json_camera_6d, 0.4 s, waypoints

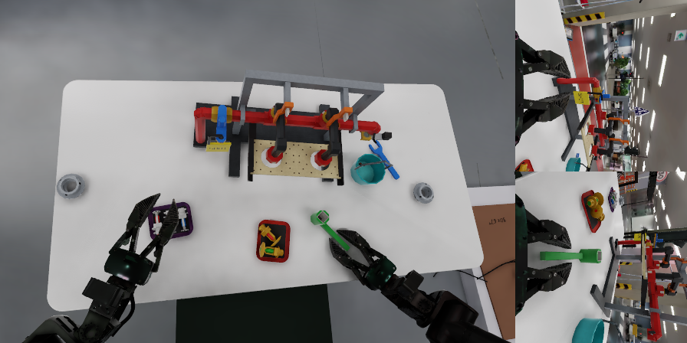R 215 180 869, -72 -63 31, 70 -65 29, 28. L -192 61 652, 34 -85 39, 92 39 5, 29. Camera 850, 16 -25 -95
{"right": {"position": [0.215, 0.180, 0.869], "rotation": [-0.020, -0.425, -0.905, 0.698, -0.654, 0.292], "gripper": 0.028}, "left": {"position": [-0.192, 0.061, 0.652], "rotation": [0.200, -0.343, -0.918, 0.917, 0.395, 0.052], "gripper": 0.029}}

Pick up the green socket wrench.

{"right": {"position": [0.212, 0.177, 0.871], "rotation": [-0.021, -0.424, -0.906, 0.699, -0.654, 0.290], "gripper": 0.000}, "left": {"position": [-0.191, 0.060, 0.652], "rotation": [0.201, -0.344, -0.917, 0.917, 0.394, 0.053], "gripper": 0.029}}
